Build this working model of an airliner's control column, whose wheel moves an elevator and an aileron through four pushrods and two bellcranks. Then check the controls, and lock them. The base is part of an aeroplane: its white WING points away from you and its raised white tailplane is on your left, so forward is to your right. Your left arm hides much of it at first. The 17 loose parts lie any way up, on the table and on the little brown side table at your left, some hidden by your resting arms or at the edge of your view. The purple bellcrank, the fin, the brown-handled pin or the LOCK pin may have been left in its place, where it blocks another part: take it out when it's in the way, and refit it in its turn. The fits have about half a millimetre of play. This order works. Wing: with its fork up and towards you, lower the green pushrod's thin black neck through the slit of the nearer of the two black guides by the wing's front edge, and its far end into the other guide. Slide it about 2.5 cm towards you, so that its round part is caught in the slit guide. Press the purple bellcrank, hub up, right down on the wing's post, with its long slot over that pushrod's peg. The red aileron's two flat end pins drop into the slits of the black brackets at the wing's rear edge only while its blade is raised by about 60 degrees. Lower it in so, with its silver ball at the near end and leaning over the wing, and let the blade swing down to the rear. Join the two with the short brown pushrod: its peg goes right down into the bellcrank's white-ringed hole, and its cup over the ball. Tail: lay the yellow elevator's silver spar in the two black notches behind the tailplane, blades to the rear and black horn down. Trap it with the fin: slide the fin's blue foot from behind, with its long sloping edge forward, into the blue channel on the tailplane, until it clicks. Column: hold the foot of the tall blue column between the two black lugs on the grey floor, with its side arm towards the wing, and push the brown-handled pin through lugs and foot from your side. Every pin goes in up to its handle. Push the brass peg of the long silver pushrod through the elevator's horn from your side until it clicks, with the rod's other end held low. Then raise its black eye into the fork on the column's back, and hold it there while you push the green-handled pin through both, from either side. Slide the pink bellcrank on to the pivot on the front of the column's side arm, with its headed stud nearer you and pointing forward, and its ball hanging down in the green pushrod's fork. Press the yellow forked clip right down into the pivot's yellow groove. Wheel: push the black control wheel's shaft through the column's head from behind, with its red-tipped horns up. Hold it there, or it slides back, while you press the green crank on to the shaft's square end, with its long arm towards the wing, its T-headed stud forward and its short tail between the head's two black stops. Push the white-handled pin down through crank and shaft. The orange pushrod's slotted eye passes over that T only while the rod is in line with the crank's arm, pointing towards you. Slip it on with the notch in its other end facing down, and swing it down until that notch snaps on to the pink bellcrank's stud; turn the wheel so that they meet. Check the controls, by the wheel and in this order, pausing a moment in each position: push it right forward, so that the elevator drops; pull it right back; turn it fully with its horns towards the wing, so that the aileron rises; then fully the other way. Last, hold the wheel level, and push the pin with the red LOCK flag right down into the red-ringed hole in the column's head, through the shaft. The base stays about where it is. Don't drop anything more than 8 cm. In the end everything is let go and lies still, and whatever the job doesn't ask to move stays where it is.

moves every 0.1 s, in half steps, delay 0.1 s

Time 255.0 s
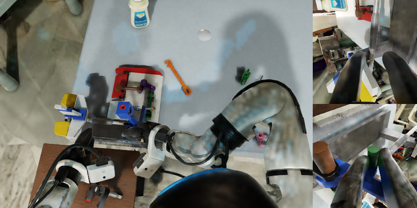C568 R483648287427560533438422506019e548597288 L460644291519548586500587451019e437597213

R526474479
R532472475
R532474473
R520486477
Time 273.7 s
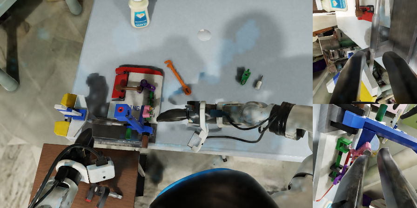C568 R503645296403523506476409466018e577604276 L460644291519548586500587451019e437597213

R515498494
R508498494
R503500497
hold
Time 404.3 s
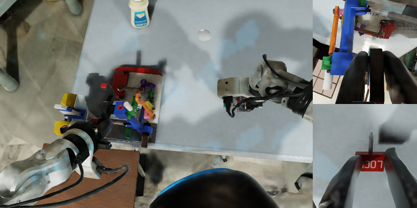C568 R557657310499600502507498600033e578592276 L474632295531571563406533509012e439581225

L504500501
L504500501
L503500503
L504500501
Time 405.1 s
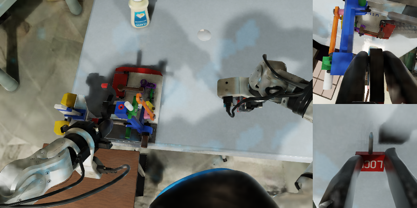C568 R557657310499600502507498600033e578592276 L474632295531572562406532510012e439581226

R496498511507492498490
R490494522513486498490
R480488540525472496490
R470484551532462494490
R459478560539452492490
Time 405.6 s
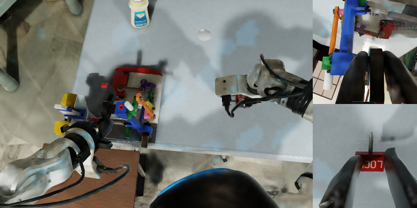C568 R555655314500599511498489599033e578592277 L474632295531572562406532510012e439581226

R451472564542448493490
R439462562546444494490
R429456560550442496490
R419450553550440496490
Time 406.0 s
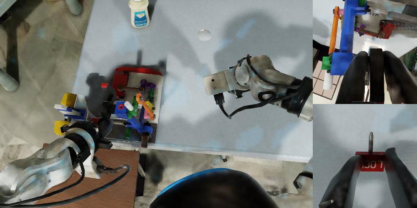C568 R546650324496593536468465588033e576591278 L474632295531572562406532510012e439581226

R413446546550440496490
R408440536552440496490
R404438529551440498490
R398434514551440498490
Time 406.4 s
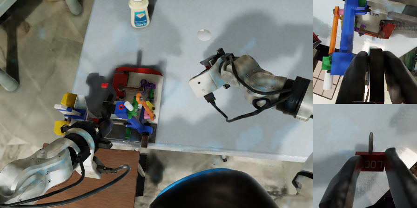C568 R532641331480579558441443558033e574590279 L474632295531572562406532510012e439581226

R395430505551440498490
R395428492551438498490
R396428484551438498490
R398430470551438498490
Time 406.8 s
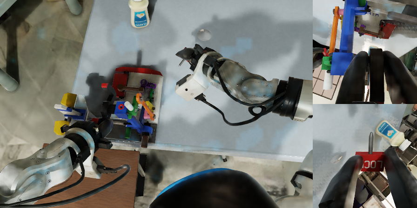C568 R516630331458560568428432515033e572588280 L474632295531572562406532510012e439581226

R398432459551438498490
R403434448551440498490
R407436439549440498490
R417444434549442498490
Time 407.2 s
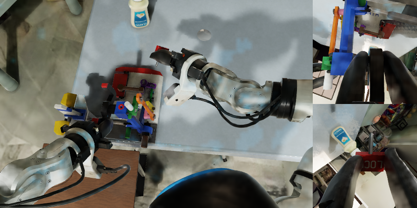C568 R501619325434540564430435469033e570587281 L474632295531572562406532510012e439581226

R424450430547444497490
R433460429546446496490
R440464429544448496490
R450476430542452495490
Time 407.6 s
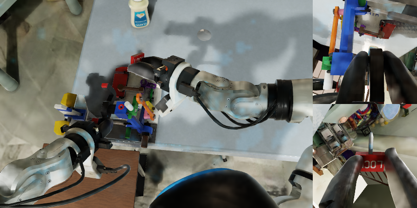C568 R489611314416525548446450432033e569586282 L474632295531572562406532510012e439581226

R457482433540456494490
R465490440536458493490
R470494445532462492490
R476502452530464491490
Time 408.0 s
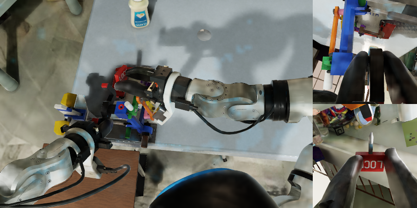C568 R483609305407520530465470411033e567585283 L474632295530572562406532510012e439581226

R480508459528468491490
R486514468525472489490
R488516473523474489490
R492516478518478489490
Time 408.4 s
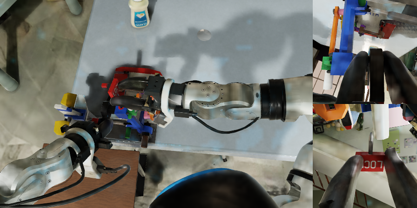C568 R481610299403521515481485403033e566585283 L474632295530572562406532510012e439581226

R495516484516482491490
R496512488511486493490
R496510492508490494490
R496504494505494497490
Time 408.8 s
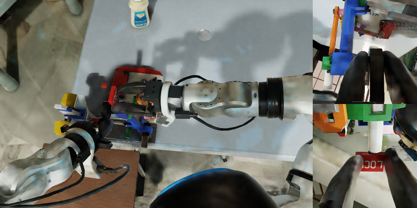C568 R480613297404525508491494401033e565584283 L474632295530572562406532510012e439581226

R497502497
R497500497
R497498497
R496498499
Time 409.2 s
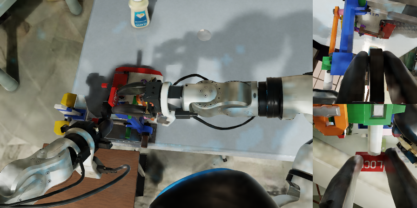C568 R480613296404526507492496400033e565584283 L474632295530572562406532510012e439581226

R496498499
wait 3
R501504498
R503508497502502501490
R503510497
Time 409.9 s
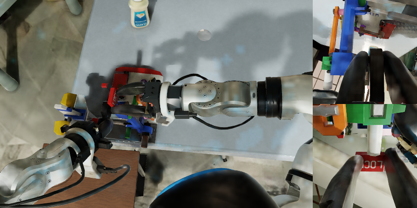C568 R480613296404526506492496400033e565584284 L474632295530572562406532510012e439581226

R503508497
R503508499
R503508499
R503508499
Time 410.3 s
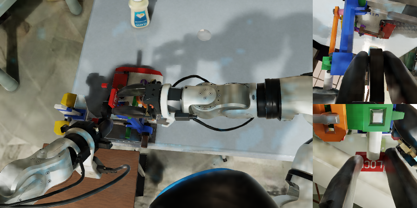C568 R480614296404526507492497400033e565585284 L474632295530572562406532510012e439581226

R503510499
R503512499
R503514499
R503516497
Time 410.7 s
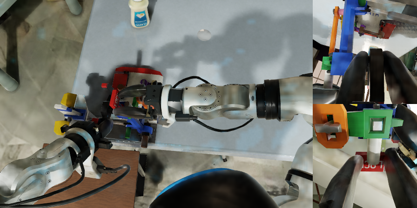C568 R481616296404526507492497400033e565586284 L474632295530572562406532510012e439581226

R505516497
R505516497
R503516497
R503516497
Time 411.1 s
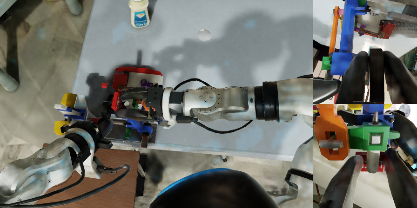C568 R481618296404526507492497400033e565587284 L474632295530572562406532510012e439581226

R503516497
R505516497
R505520497
R505520497
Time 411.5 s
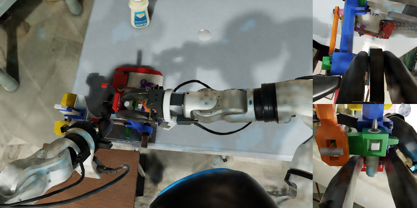C568 R481619296403524507492498400033e566588284 L474632295531572562406532510012e439581226

R504516499
R503508499
R503508499
R503508499
R503508499
R503506499
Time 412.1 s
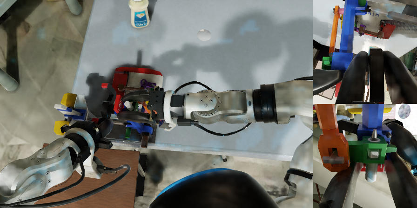C568 R482621295403525507492497400033e566589284 L474632295531572562406532510012e439581226

R503506499
R503506499
R502506501
R502504501
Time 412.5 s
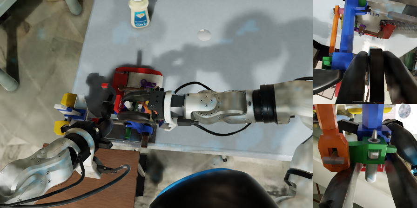C568 R482621295403525507492497400033e566589284 L474632295531572562406532510012e439581226

R502504501
R502504501
R502504501
R502504501
hold
hold
R500502500500500500514
R500502500500500500508
R500502500500500500505
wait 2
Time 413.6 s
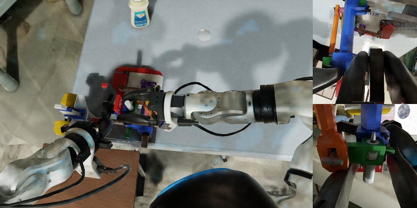C568 R482621295403525507492497400040e566589284 L474632295530572562406532510012e439581226

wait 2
R509498499
R516496497
R527494496
R530494493
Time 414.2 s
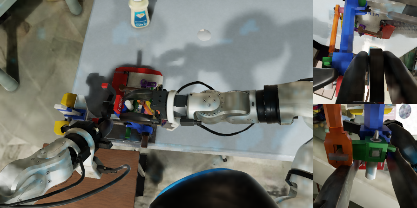C568 R484621296403525508491497400040e567589283 L474632295531572562406532510012e439581226

R528494493
R514490490
R508488490
R508486490
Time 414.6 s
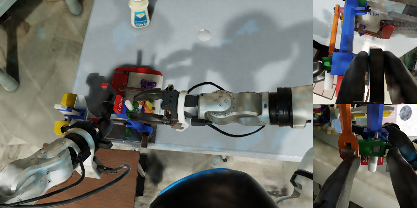C568 R489621296404527509490496401040e571588281 L474632295531572562406532510012e439581226

R511484491
R511482493503498505500
R511480493503496505500
R506478494503496505500
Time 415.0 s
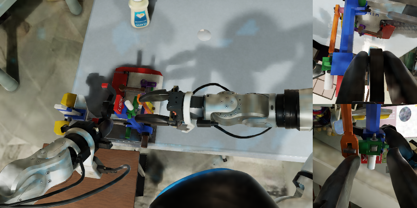C568 R492621295404528508490496401040e574587279 L474632295531572562406532510012e439581226

R502480494503496505500
R496480494504498508500
R494480498504498508500
R494480498504498508500
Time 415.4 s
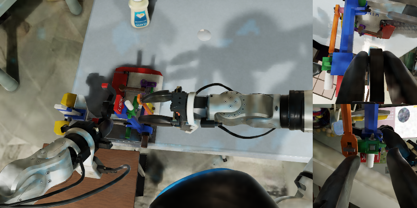C568 R493621294404529507491495401040e575587278 L474632295531572562406532510012e439581226

R494480500504498508500
R494482500504498508500
R496486499
R496492499
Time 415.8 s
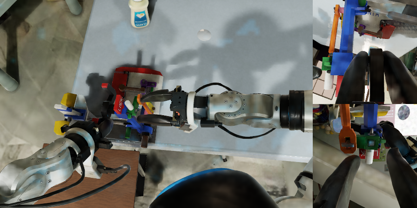C568 R493620294404526507491496400040e575587278 L474632295531572562406532510012e439581226

R498496499
hold
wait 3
L500500500500500500514
L500500500500500500514
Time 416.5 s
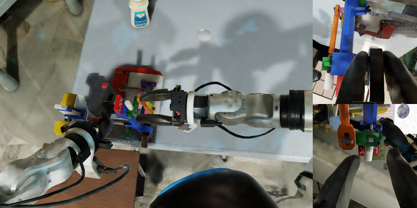C568 R492619294403525507492497400040e575587278 L475632295531572562406532510013e439581226

L499500502500500500511
L497500503
L495500503
L497498501
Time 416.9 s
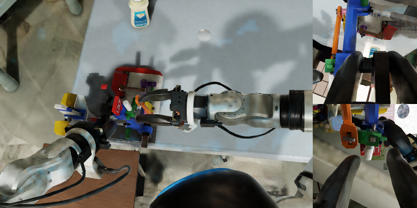C568 R492619294403525507492497400040e575587278 L475632295531572562406532511025e439581226

L497498501
R506500500 L495494496
R511498499 L492488491
R511498499 L490474480
R507500498 L491464472
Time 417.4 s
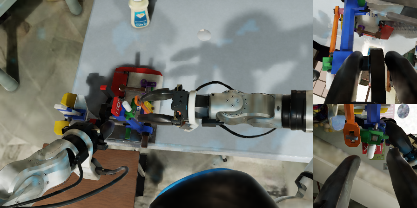C568 R493618294403525507492497400040e575586278 L473631294530572562405531510025e439581224

R503502499 L492464468
L496470469
L498476474
L501484484
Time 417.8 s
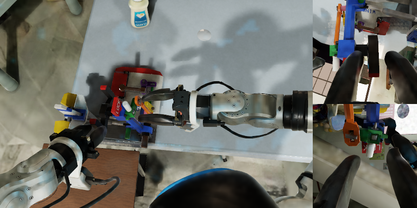C568 R493618294403525507492497400040e576586278 L471625289530572563405531510025e439580217

L502488488
L500488487
L498484487
L500486487
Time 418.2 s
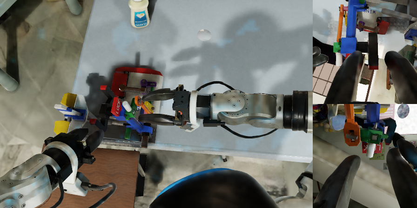C568 R493618294403525507492497400040e576586277 L470623286530572562405531510025e440580215

L500486487
L499486489
L501490492
L501494496
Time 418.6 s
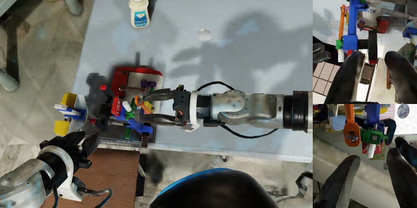C568 R494618294403525507492497400040e576586277 L469621284530572562405531510025e440580212

L503496499
L502496501
L502496501
L502496501
hold
